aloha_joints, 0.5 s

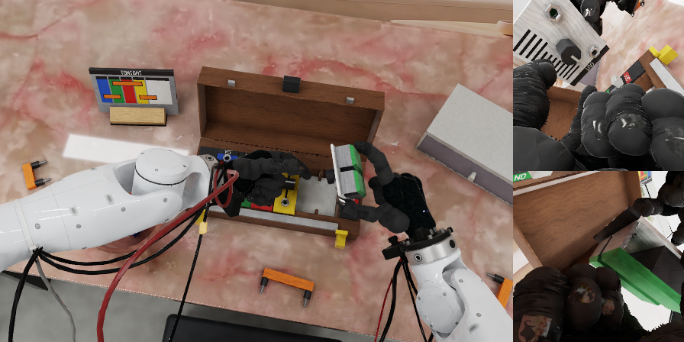R joints -95 -48 59 -86 -32 -30 -35, 418 -141 166, 17 98 -7, -94 14 -30, 74, tips -16 -100 206, -13 -196 204, 8 -122 129, 21 -120 123, 31 -118 111. L joints 50 -49 -14 -95 -75 14 4, 407 -54 169, 17 -94 31, 28 -25 -93, 42, tips -14 116 191, -13 173 194, -1 122 126, 9 123 120, 18 125 101. Camera 85 -24 957, 38 6 -93, 15 -99 0
[0.876, -0.849, -0.252, -1.659, -1.314, 0.250, 0.077, 0.44, -0.014, 0.116, 0.191, -0.013, 0.173, 0.194, -0.001, 0.122, 0.126, 0.009, 0.123, 0.120, 0.018, 0.125, 0.101, -1.653, -0.834, 1.034, -1.508, -0.551, -0.518, -0.614, 0.77, -0.016, -0.100, 0.206, -0.013, -0.196, 0.204, 0.008, -0.122, 0.129, 0.021, -0.120, 0.123, 0.031, -0.118, 0.111]

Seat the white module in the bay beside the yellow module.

[0.907, -0.901, -0.270, -1.623, -1.334, 0.239, 0.081, 0.43, -0.014, 0.116, 0.191, -0.013, 0.173, 0.194, -0.001, 0.122, 0.126, 0.009, 0.123, 0.120, 0.018, 0.125, 0.100, -1.654, -0.834, 1.037, -1.509, -0.551, -0.517, -0.616, 0.63, -0.016, -0.100, 0.206, -0.013, -0.197, 0.204, 0.008, -0.122, 0.129, 0.021, -0.120, 0.123, 0.031, -0.118, 0.111]
